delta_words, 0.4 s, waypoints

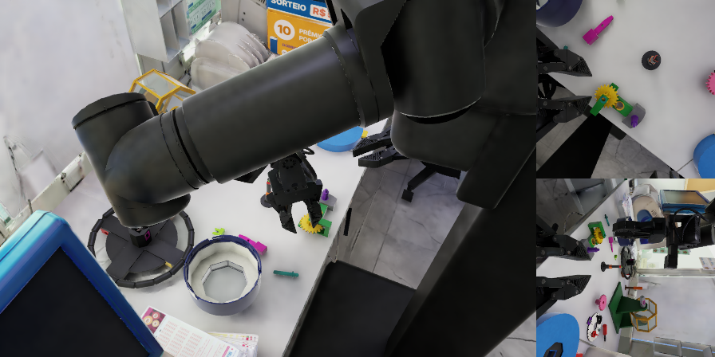R 219 774 713, -94 17 -31, -31 0 95, 25. L 74 777 527, 20 98 1, 96 -20 20, 34. Camera 847, 0 77 64, 100 0 0

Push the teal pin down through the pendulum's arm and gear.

R right 0 tipaway 0 close 1 L left 9 down 2 near 18 tipaway 6 cw 25 tipright 1 open 1
